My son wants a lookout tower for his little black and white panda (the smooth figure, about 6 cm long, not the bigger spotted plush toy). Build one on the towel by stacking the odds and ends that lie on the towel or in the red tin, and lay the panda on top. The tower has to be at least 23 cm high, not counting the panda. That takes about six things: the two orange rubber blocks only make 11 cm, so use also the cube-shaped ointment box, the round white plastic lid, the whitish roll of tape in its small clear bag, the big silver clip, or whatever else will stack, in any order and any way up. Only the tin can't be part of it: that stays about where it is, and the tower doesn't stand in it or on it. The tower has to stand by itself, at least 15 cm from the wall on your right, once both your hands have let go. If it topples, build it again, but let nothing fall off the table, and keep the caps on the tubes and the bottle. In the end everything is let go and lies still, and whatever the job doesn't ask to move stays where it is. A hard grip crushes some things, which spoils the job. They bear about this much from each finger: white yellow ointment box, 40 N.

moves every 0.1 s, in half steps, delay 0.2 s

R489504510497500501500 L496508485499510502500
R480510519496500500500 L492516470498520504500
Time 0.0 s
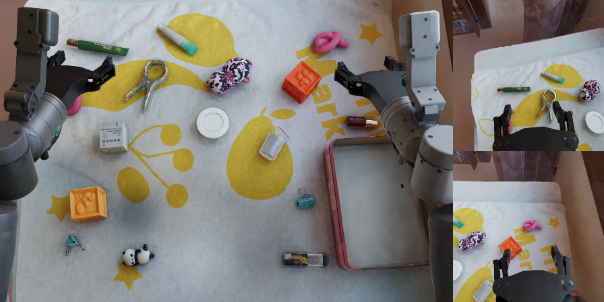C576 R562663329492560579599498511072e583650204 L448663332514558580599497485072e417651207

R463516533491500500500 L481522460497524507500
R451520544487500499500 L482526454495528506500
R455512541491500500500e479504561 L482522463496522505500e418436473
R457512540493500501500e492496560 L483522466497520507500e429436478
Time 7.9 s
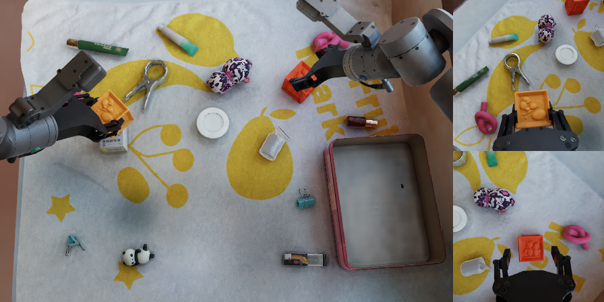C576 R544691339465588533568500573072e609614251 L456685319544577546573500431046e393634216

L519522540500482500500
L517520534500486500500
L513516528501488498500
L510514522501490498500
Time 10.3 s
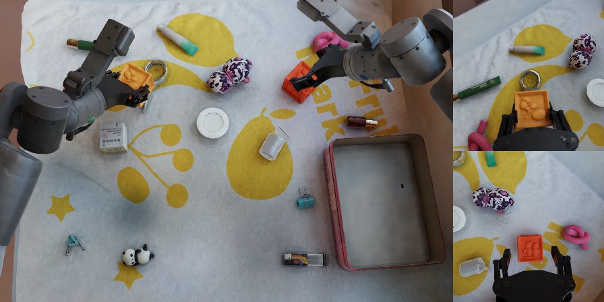C576 R545692340465587534568499573072e609614251 L463694336532577556587500451046e410646228

R499534497 L529498542
R498520499 L516500523
R499522497 L512506517e500492520
R496526498 L512510517e499490522
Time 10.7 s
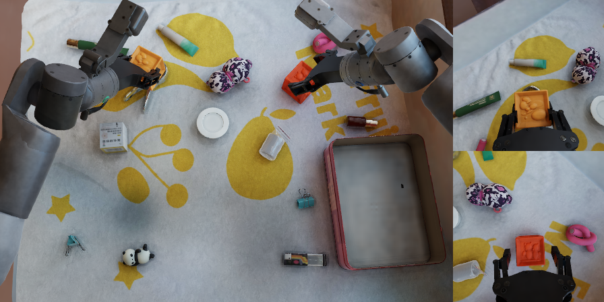C576 R545698339465588533568500573072e608616252 L467694344532577556587500451046e414646235

R497528497 L507510519
R497522497 L507508514
R497514497 L507504508
R496512498 L505506503
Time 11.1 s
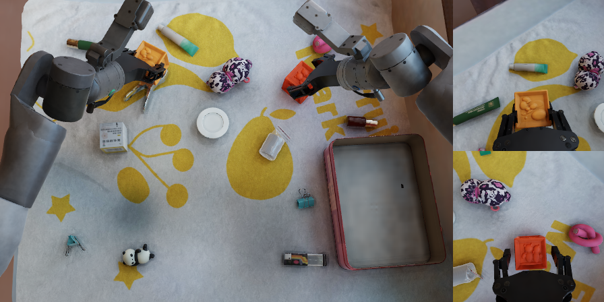C576 R545702340465587533568500573072e606617252 L469696347531577556587500451046e415645238

R498512499 L504512502
R499512497 L504514500
R497512497 L504514500
R496510498 L504510500
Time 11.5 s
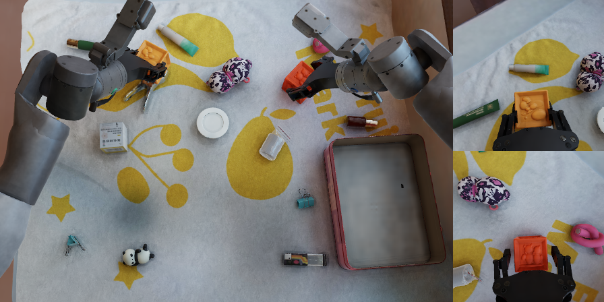C576 R545704339465587533568500573072e606618252 L469698348531577556587500451046e415645239

R496508498500500500494 L503506497500500500523e492494503
R498504499500500500494 L503502499500500500523e489494504
R498502499500500500487 L498502499500502500515
R498502499500500500487
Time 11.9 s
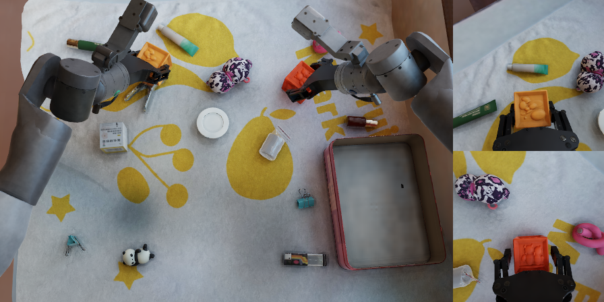C576 R545705339465587533568500573068e605619252 L469700348531577556587500451066e415645239

R496502498500500500487
R496502498500500500487
R498500499500500500487
R498500499500500500487
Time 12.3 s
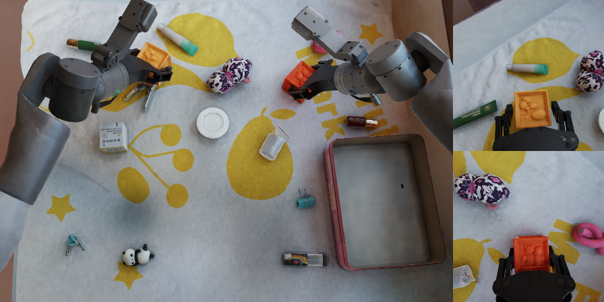C576 R545706339465588533568500573053e605619252 L469699348532577556587500450068e414644240

R498500499500500500487
R498500499499500502487
R498500499499500502487
R500500500500500500494
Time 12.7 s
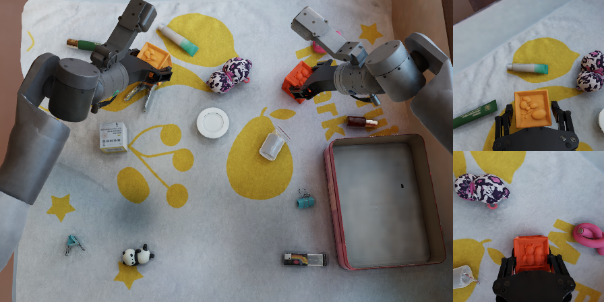C576 R545706339465587533568500573046e605619252 L469699348532577556587500450068e414644239

R500498500500500500494 L495488491
R500494500500500500494 L491476482
R500488500500500500504 L487468481502506505500
R502484501 L489468482503514512500
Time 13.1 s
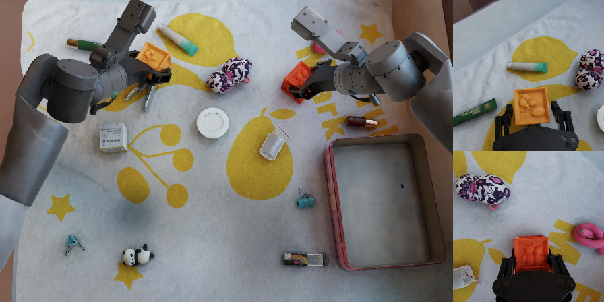C576 R544705339465587533568500573046e605619252 L469698346532577555587499450068e413644239

R505478504 L492474483505524518500
R505474504 L495476487506530520500
R502468505500498500500 L492480490505530522500
R500466504 L492480490507530523500e458448525
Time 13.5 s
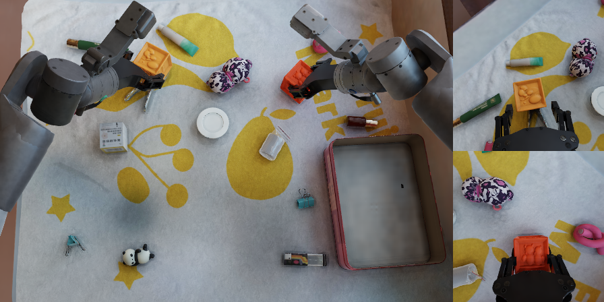C576 R544702339464588533568500573046e606618252 L466693342532579552577510437068e405638239

R491466505503498499500 L492484488508530521494e460448524
R481466502503496499500 L493486486505532522494
R472470503500496500500 L494490484505532522495
R470472504500496500500 L493488486506530520500
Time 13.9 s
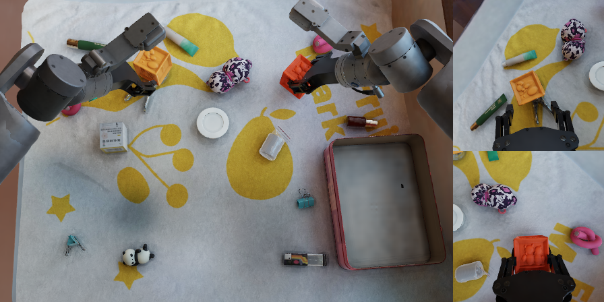C576 R541696339464588532566500575046e607616253 L464691338530583548559524423063e398628243

R463474503502494501500 L492494483506530520500
R463476503 L492494483505530522500
R464480501500496500500 L492498479505530522500
R462480502500494500500 L494498480506530520500
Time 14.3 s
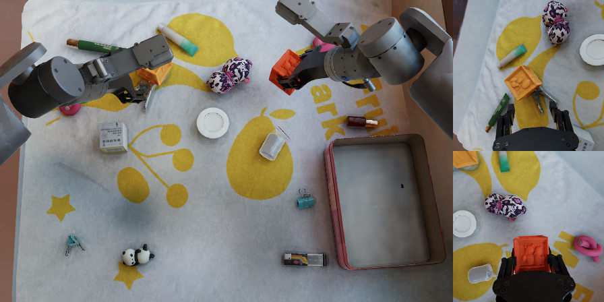C576 R535691339463588531564500577046e605615255 L462690335527585544536534413061e393621246

R462480502 L492502479506530520500
R462482500500496500500 L494502480506530520500
R462482502502496501500 L495502478505530522500
R462484502502496501500 L495500478505530522500
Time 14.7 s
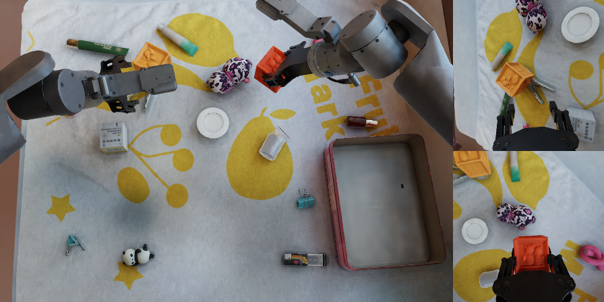C576 R528688338462588530562500578046e602616257 L461690331524587543513541410061e391616247

R462486502500496500500 L494500480504530520500
R462486502501496498500e481488522 L494502480504530520500
R462488502501496498500e481488522 L492502479505530522500
R463490503501494498500 L495502478505530522500
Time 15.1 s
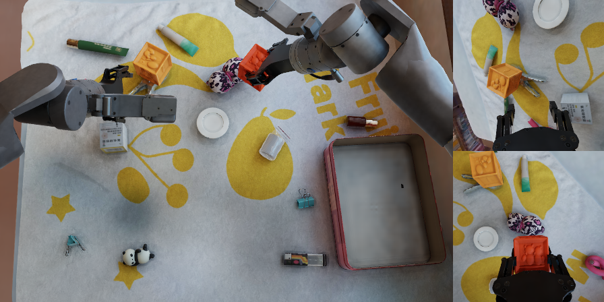C576 R519686338461587528560501580046e598616260 L459691327519589541486544411061e389611248

R463490503 L495502478504530520500
R463492503500496500500 L495502478504530520500
R460492501 L492502479505530522500
R462494502502496501500 L495502478503530521500
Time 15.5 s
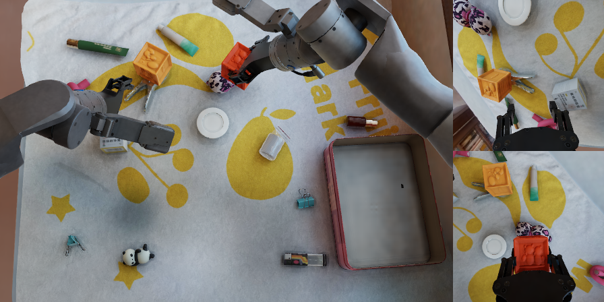C576 R511684338460588527557500582047e594615264 L457692322513590541460542419061e388608248

R460494501e478488519 L495502478504530520500
R463494503501496498500e477484520 L494502480506530520500
R463494505 L493502477504530520500
R462494502501496498500 L495502478504530520500
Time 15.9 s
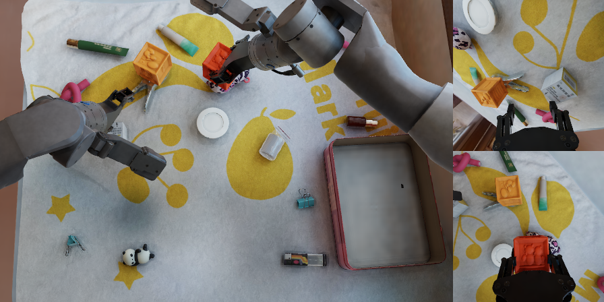C576 R502683338459587526555500584047e588615268 L455693317507591542434536434061e387605248

R462496500 L492502479503530521500
R463496503500496500500 L496504476503530521500
R466496502e478482519 L495502478506530520500
R470494504502496501500e481480518 L494502475504528520500
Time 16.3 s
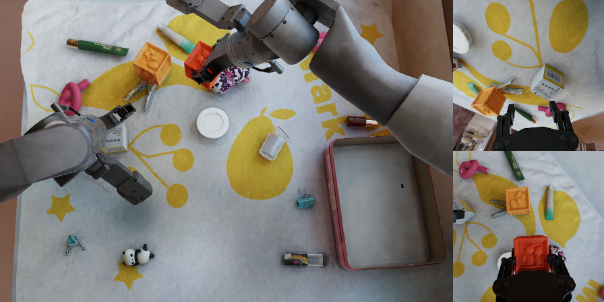C576 R494682338459588525552501585047e583614271 L453694313502590544416526452061e386603248

R486496507 L496502485501516512500
R488498503 L498502486501518512500
R484498501 L496500485506524516500
R486498502 L498500486504516511500
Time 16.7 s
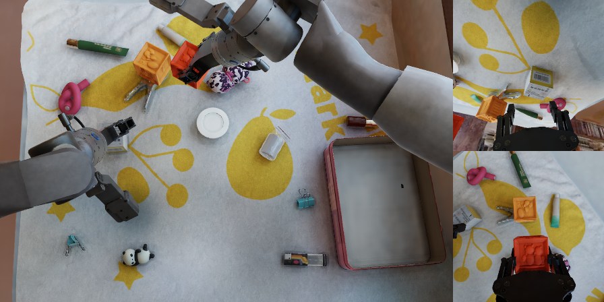C576 R489682338458587524551500586047e580612273 L451695310499589546407516467061e386602248

R492498503e493480510 L500502487500514509500
R495498502501498498500e495478511 L498500490501518512500
R497496507 L497500488503518512500
R496498505 L498500490503512508500
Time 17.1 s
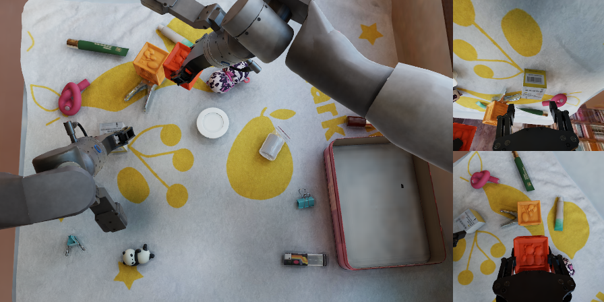C576 R486682337458587524550500587047e578611274 L450695307497588547402508480061e385601248

R497498503 L499502488500512509500
R495498502 L498500490503516512500
R497498503e497482507 L502500492502512505500
Re499482506 L504500495
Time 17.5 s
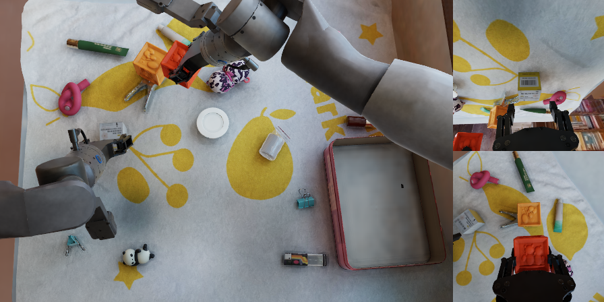C576 R485681337458587524549500587047e577609275 L449695305495587550401500490061e385601247

R506498507
R504498506
R503500503
R503500503
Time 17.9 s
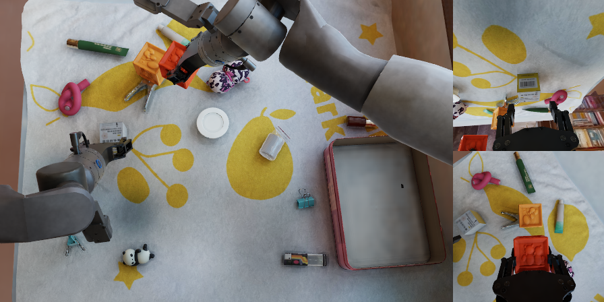C576 R485681338458588524550500587047e575607276 L449696304496587550400500492061e385601247

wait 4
R487500509 L501508503
R472500518 L504516506500498500500
R451498524499496502500 L501528512
R448500527 L500532513499498502500
R454500527 L499530513
R472500513 L502518505
